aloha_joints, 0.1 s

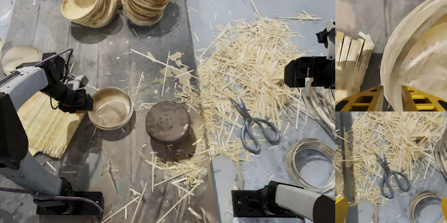R joints -12 77 99 -83 -6 -10, 279 -350 321, 49 1 -87, 1 -100 -1, 94. L joints 6 105 67 -55 19 3, 313 289 52, 0 -32 -95, 6 -94 32, 17. Camera -23 -14 801, 40 2 -92, 0 -100 -2
[0.103, 1.828, 1.170, -0.952, 0.336, 0.049, 0.18, -0.205, 1.343, 1.720, -1.453, -0.106, -0.180, 1.00]

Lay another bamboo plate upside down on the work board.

[0.100, 1.822, 1.171, -0.955, 0.323, 0.045, 0.17, -0.205, 1.343, 1.720, -1.453, -0.106, -0.180, 1.00]
